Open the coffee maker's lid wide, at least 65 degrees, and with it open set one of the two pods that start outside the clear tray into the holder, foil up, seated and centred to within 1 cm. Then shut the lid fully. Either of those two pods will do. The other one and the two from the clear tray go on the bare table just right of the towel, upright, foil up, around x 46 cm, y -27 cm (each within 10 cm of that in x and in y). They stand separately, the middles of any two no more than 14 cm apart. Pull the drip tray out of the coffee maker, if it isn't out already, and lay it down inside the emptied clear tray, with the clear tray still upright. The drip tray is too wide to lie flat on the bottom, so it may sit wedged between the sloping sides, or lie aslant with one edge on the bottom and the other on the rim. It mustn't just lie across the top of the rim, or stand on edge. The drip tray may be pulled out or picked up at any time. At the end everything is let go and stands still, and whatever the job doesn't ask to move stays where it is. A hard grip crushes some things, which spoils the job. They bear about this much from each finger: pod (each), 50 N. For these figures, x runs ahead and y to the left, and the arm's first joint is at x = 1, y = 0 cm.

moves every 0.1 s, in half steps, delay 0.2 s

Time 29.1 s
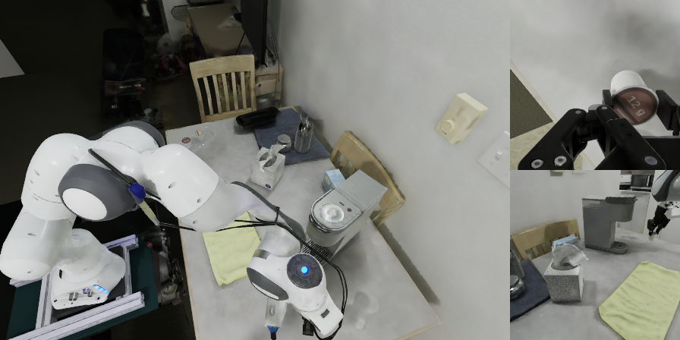C550 R535723291518598497517500599047e436593326

R416530511
R453546508
R479538504
R494530496
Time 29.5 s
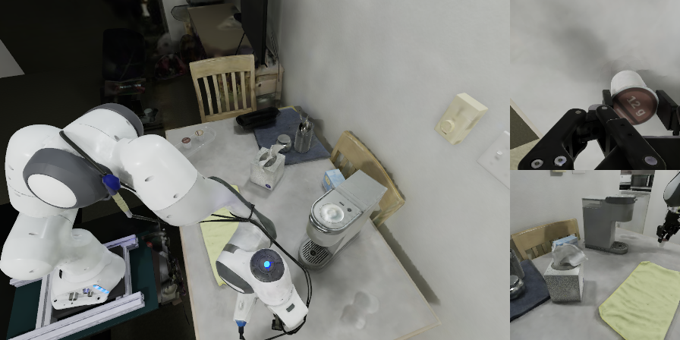C550 R519728294517599496516501599047e430587326

R501516493
R505504493
R508496494
R506498495
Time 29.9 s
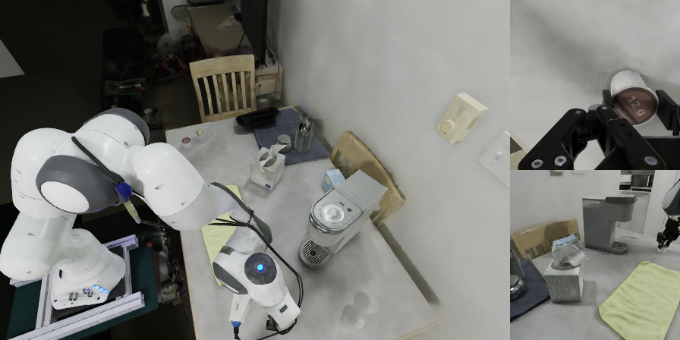C550 R518734295517599496516501599047e432589326

R506500495502500499516
R506504495502500499516
R506504495500500500516
R506502495500500500511
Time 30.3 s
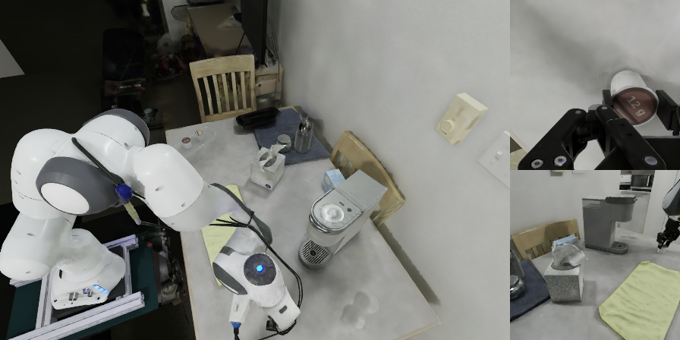C550 R518734295517598497516501599052e433589325

R511494495
R512488496
R512484496
R512484496
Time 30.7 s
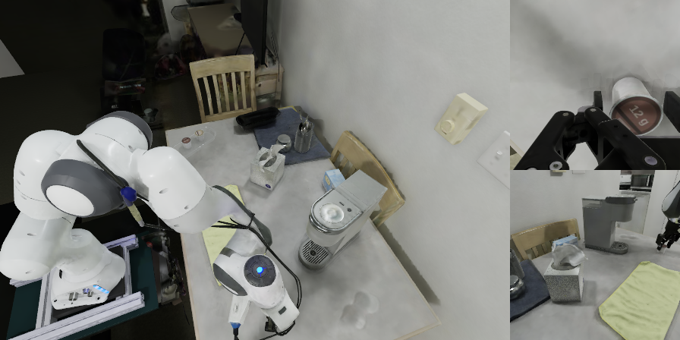C550 R517736295516599496516501599063e434590325

R509484495
R504488495
R499490498
R496494500
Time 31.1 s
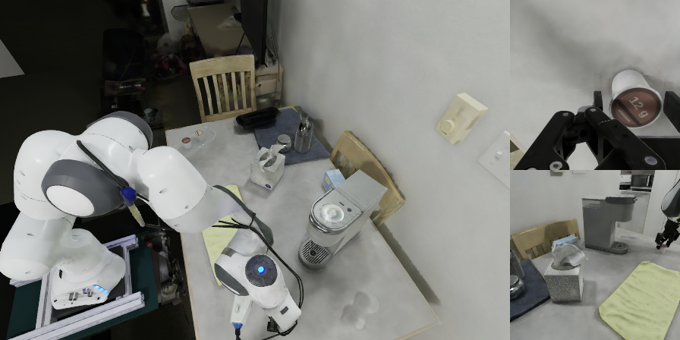C550 R519735294517598496516501599063e434590325

R495494503
R493496504
R493496504
R493498504
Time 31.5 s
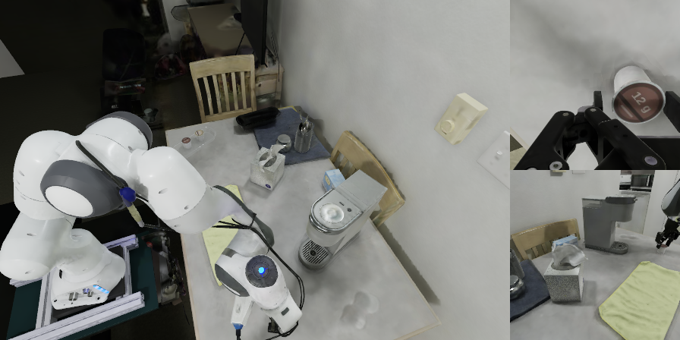C550 R520734294518598496516501599063e434590325

R491500505
R492500502
R494500501
R496500500
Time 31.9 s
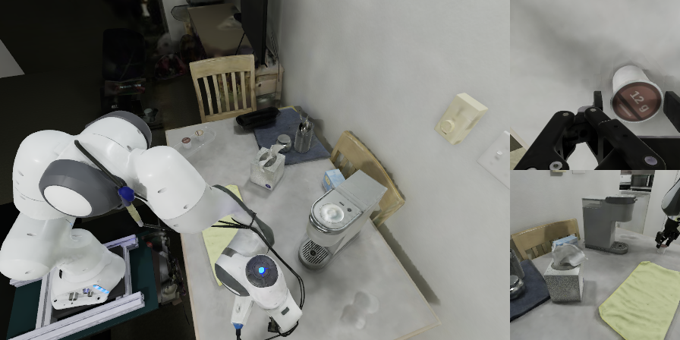C550 R519734294517598497516500599063e433590325

hold
hold
hold
hold
